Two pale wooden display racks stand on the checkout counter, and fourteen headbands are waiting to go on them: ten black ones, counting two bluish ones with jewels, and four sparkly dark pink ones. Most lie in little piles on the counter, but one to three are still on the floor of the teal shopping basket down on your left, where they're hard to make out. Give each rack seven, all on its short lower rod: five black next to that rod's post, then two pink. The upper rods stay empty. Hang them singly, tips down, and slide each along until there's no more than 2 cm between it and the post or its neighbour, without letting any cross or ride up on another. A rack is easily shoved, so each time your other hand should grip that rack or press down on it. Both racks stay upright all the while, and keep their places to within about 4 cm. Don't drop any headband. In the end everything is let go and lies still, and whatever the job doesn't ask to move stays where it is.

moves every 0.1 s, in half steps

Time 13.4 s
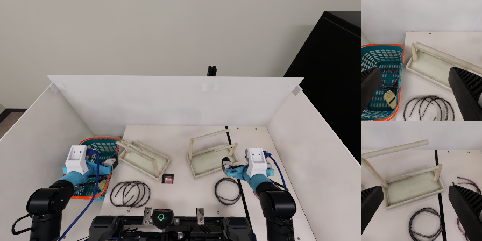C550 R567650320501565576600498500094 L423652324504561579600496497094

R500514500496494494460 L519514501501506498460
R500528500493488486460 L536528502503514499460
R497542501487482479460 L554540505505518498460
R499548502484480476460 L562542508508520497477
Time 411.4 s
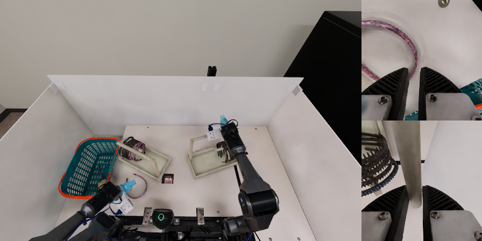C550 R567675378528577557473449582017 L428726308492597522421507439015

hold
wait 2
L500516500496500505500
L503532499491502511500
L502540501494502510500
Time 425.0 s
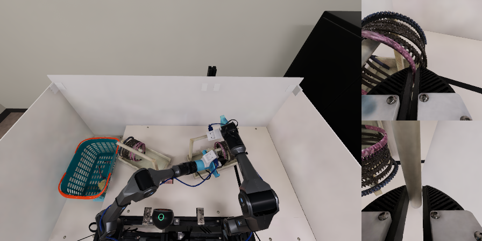C550 R567675378528577557473449582017 L571711347592525531533495406004

L507508494
L502508494500500504514
L500508494500500504513
L500508494500502504509
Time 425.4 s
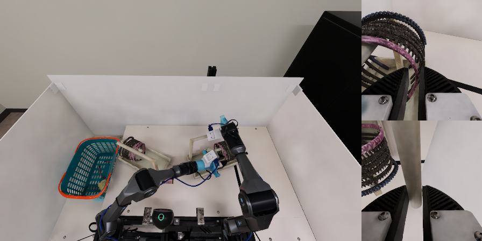C550 R567675378528577557473449582017 L571711347592525530533495406015

L500508494
L500506494
L502504496
hold
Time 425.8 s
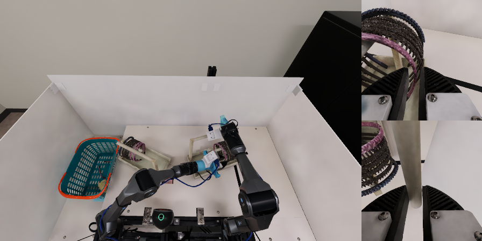C550 R567675378528577557473449582017 L571712346592527530532495405015

hold
hold
hold
L483498495
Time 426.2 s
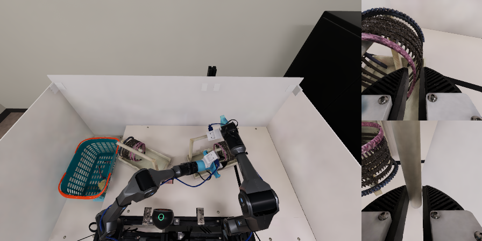C550 R567675378528577557473449582017 L571713346592527530532495405015

L463498489
L448498483
L444488484
L441468476498496495500
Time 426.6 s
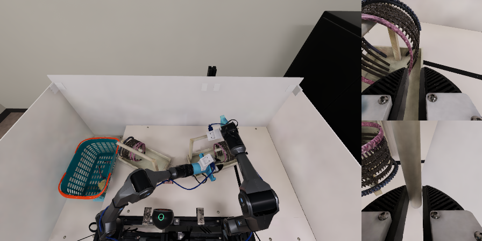C550 R567675378528577557473449582017 L564715342591530529531495405015

L436456465494492493500
L454460475495494491500
L444448473492488493500
L427438468489482495500
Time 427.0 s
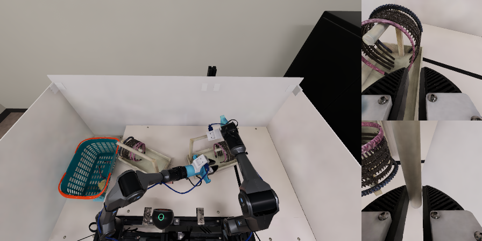C550 R567675378528577557473449582017 L554708338590530533537491407015

L402428475484474498500
L390422490480470501500
L396436507481470505500
L406450518483472506500
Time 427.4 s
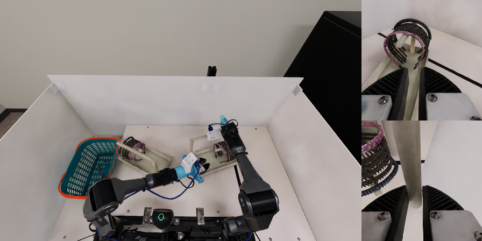C550 R567675378528577557473449582017 L539694335584533543550483415015

L415464524484474507500
L415470528484474508500
L415470532485474509500
L420470532486476507500
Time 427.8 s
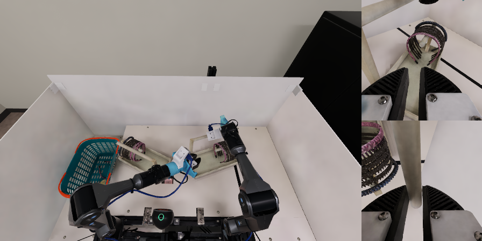C550 R567675378528577557473449582017 L526688340576540551562479425015

L422468533486478507500
L423462535489478506500
L428462533491480505500
L427462535491480505500
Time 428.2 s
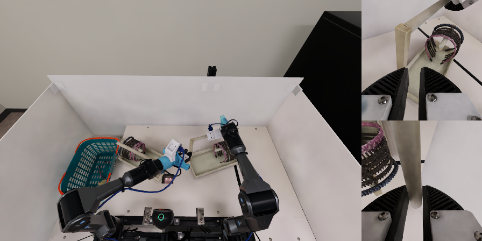C550 R567675378528577557473449582017 L515683345568547557571477434015

L424464538490480504500
L428468533491482505500
L428472533492482503500
L424474534492482503500
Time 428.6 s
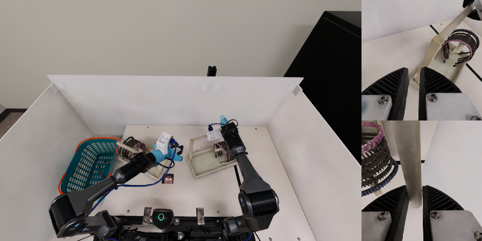C550 R567675378528577557473449582017 L503678351559552561579476444015

L420474537492480503500
L443480524495486502500
L443482524495486502500
L435484527493484501500
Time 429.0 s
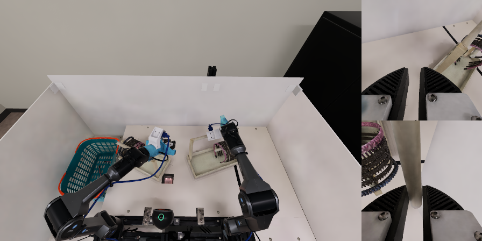C550 R567675378528577557473449582017 L493676357552556564584476452015

L424482534491482501500
L440484525494486500500
L441486523496488500500
L433488527493486501500
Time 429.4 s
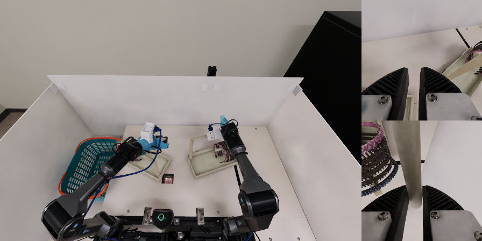C550 R567675378528577557473449582017 L482674362546560566589475461015

L423488531493484501500
L441488523494488500500
L442494522494488500500
L434496525494486500500
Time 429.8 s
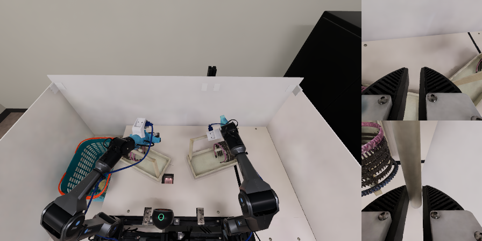C550 R567675378528577557473449582017 L471673367539562567592474470015

L423498529492484499500
L442500522494488500500
L442506522494490500500
L434510523492488499500
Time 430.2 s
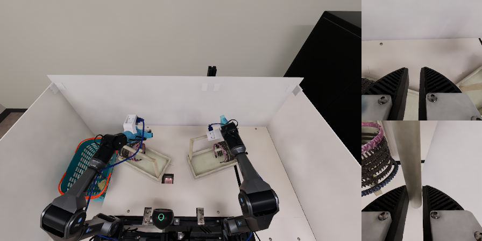C550 R567675378528577557473449582017 L459672371534564569594473479015

L424512527490486498500
L442510520492490499500
L443512518494490500500
L435516517492488499500
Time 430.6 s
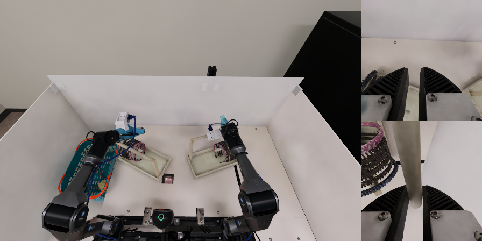C550 R567675378528577557473449582017 L448673374529567569595472487015

L423518520492486499500
L442514515493490497500
L441518513493490497500
L435522512493488497500
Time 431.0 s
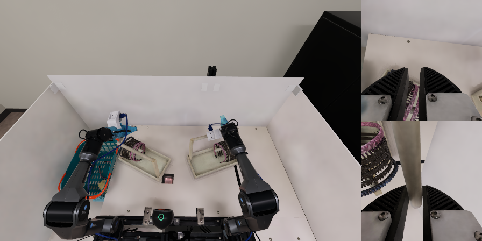C550 R567675378528577557473449582017 L437675377524569568596471496015

L424526512492486499500
L442520509494490500500
L443524507494490498500
L438530505493488497500
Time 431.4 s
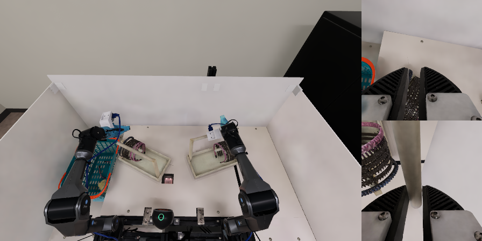C550 R567675378528577557473449582017 L425678378518572567596471504015

L427536505493486497500
L444532501493490497500
L445538497493490497500
L442548494493490497500
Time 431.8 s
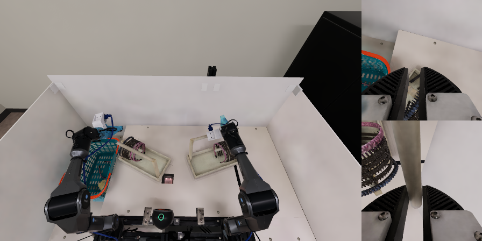C550 R567675378528577557473449582017 L414682379514573566595471512015

L435558491493488497500
L449548492493490495500
L449550492495488496500
L445554491496486498500
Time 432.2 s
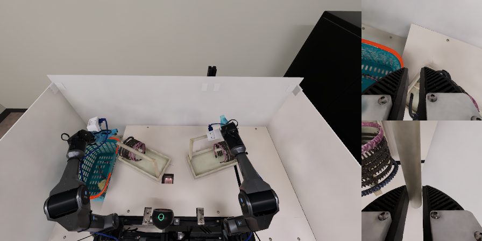C550 R567675378528577557473449582017 L405689376511576564594471519015

L438564488496484498500
L452552491496488498500
L453556487498488499500
L452560485498486499500
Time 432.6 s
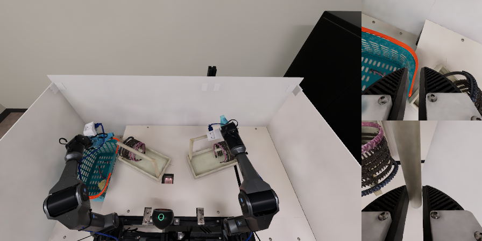C550 R567675378528577557473449582017 L398697374507577563592471526015

L446570480496484500500
L457556484496488500500
L458558481496486500500
L456564476496484500500
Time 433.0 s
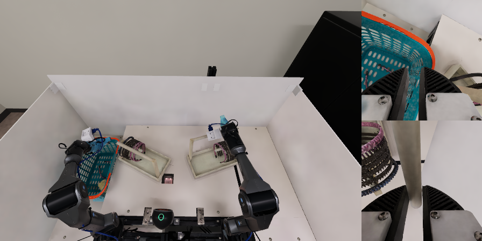C550 R567675378528577557473449582017 L391706371502579561590472533015

L453576472495482502500
L462562478496486500500
L462562476495486502500
L461566473495484502500
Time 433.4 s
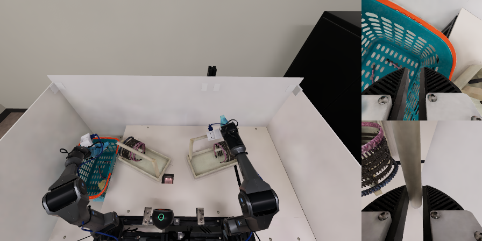C550 R567675378528577557473449582017 L385716367496581559588474541015

L456576469494482504500
L465562475494486504500
L466562473494486504500
L463566470491484505500
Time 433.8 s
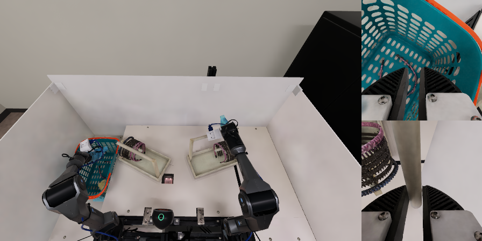C550 R567675378528577557473449582017 L379726363490583556585478548015

L461576464491482505500
L460582460489480506500
L459584457488480508500
L461580458489480506500
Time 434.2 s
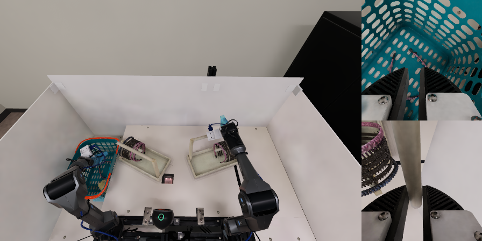C550 R567675378528577557473449582017 L374738359483585550581483556015

L464580457488480508500
L466580456488480508500
L468576457488480508500
L478556463491486507500
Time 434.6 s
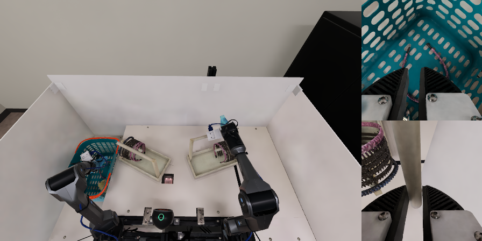C550 R567675378528577557473449582017 L369749353475587542575491565015

L485548468493488506500
L489544469496490505500
L492542471496492505500
L495538474496494505500
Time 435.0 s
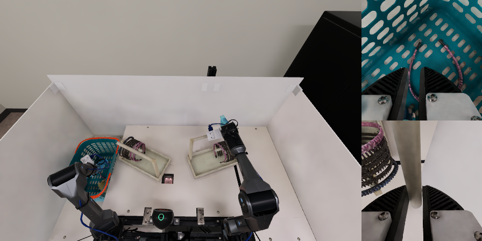C550 R567675378528577557473449582017 L367755350470587538572494570015

L496532479496496505500
L495528481496496505500
L497526481495496502500
L498524480495496502500
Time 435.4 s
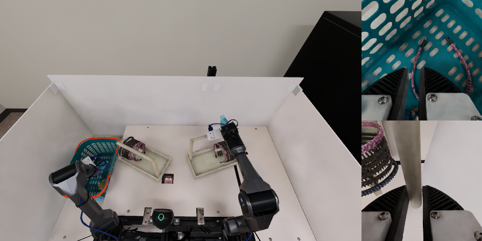C550 R567675378528577557473449582017 L366758349468587536570497571015

L499524480495496502500
L497522481495496502500
L499516482
L502512486
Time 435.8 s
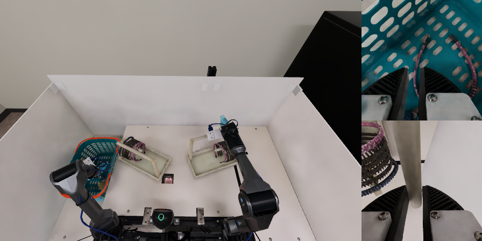C550 R567675378528577557473449582017 L365760348467588535570498572015

L501508487
L501508487
L501508487
L501508487
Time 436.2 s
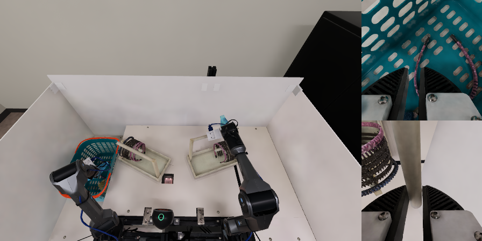C550 R567675378528577557473449582017 L365760347466588535569498572015

L502508490
L501506492
L502502496
hold
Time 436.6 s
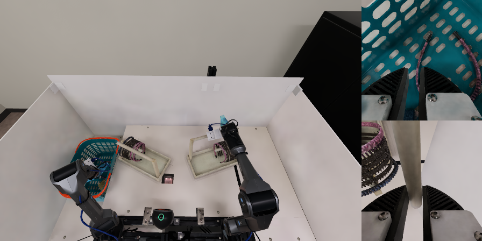C550 R567675378528577557473449582017 L365761346466588533569499572015

hold
hold
hold
L500518500
L500538500502498501500
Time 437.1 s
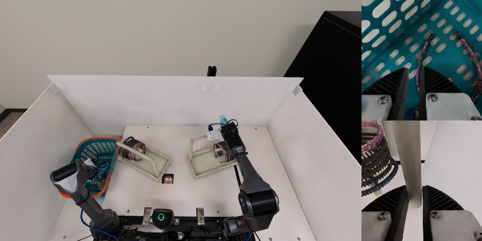C550 R567675378528577557473449582017 L365763346466588533569499573015

L500544500
L501540503
L500528504
L500520504
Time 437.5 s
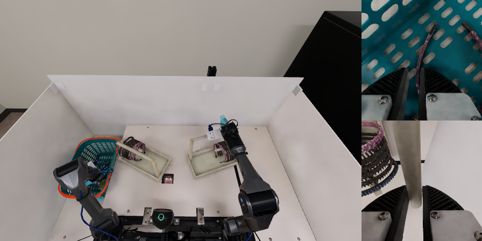C550 R567675378528577557473449582017 L365769345466588533568499573015

L499508508
L499502508
L497498507
L497498507
L497498507
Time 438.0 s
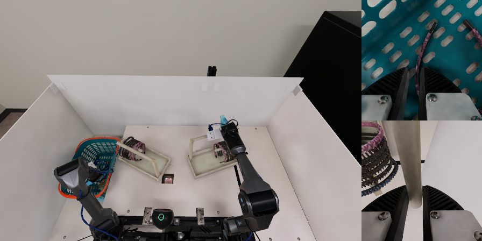C550 R567675378528577557473449582017 L366770345466588533568499573015

L497498507
L497498507502502501485
L498498506502502501485
L496498505
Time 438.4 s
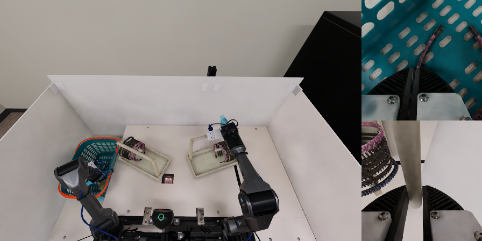C550 R567675378528577557473449582017 L366770346466588534569499573003

L497498503
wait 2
L499494497
L499486497
L501478498
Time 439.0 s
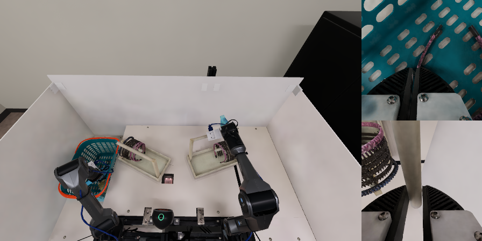C550 R567675378528577557473449582017 L365770346466587534569499572003

L501470498
L504466495
L505464493
L508458490
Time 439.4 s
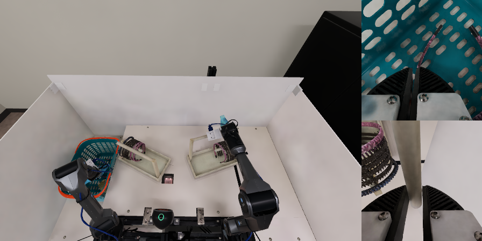C550 R567675378528577557473449582017 L364764347465587535569499572003

L509454489
L509468489
L512486487
L513498488
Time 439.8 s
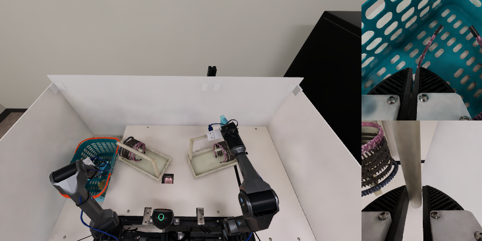C550 R567675378528577557473449582017 L364759347464587535569499572003

L513500490
L511500489
L511500489
L509500493
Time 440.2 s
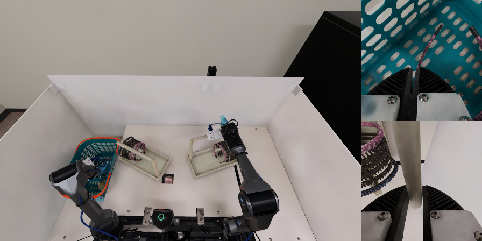C550 R567675378528577557473449582017 L365759346465587534569499572003

L506500496
hold
hold
hold
L496490505501500503498
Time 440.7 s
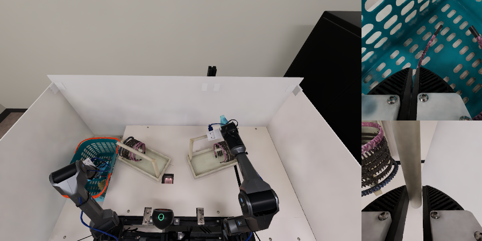C550 R567675378528577557473449582017 L366759346466588534569499572003

L494480509503502508498
L491470511504504510498
L489464515507504514498
L485452520510506519498
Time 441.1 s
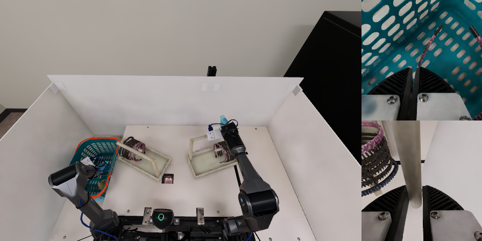C550 R567675378528577557473449582017 L365755347463585537570500571003

L484444524511508522498
L483426526513512527498
L484412528515514532498
L487398527517518537498
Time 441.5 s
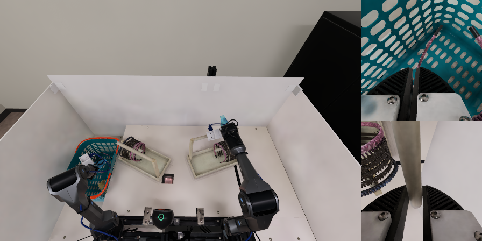C550 R567675378528577557473449582017 L363743350455577545574504567003

L491390527518520542498
L498384525517522544498
L505382524516524545498
L511382522515524547498
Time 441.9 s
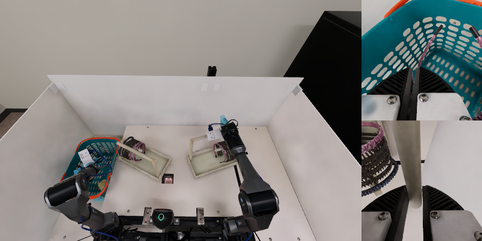C550 R567675378528577557473449582017 L363726353446562557579515559003

L516382519517524548498
L523384518518524546498
L527384518518526546498
L532384517518526546498
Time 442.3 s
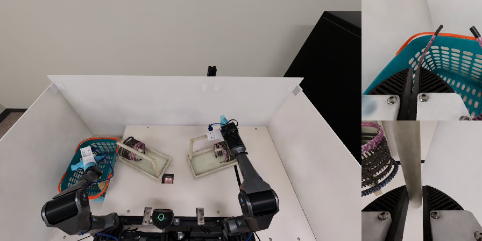C550 R567675378528577557473449582017 L367709355442543569582529550003

L536384517518526546498
L543384517518526546498
L547386517518526546498
L550388514520526547498
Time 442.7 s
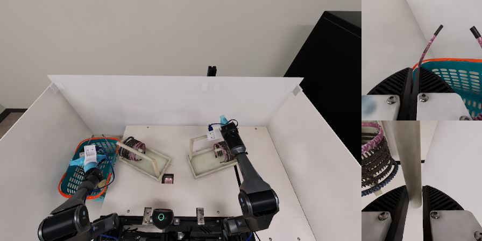C550 R567675378528577557473449582017 L373692357446524581580544541003

L555388514520526545498
L557390513520526545498
L562390512520524545498
L567394510520524545498
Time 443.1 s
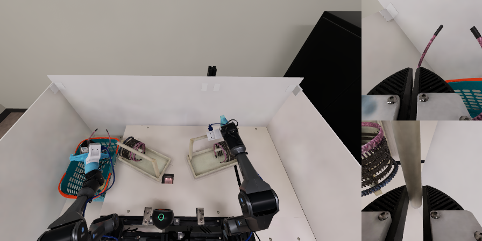C550 R567675378528577557473449582017 L382676359455504589573558535003

L571396507520524545498
L574400504520524545498
L576404503520524545498
L582408501522524546498
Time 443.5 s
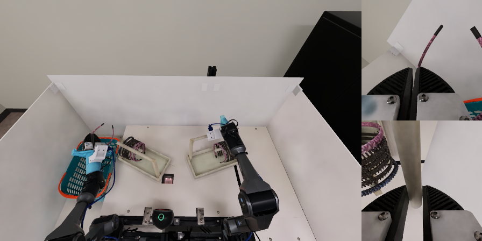C550 R567675378528577557473449582017 L393662360468487594563571531003

L584412500522524546498
L590416498522526546498
L592420497521526543498
L595426495520526541498
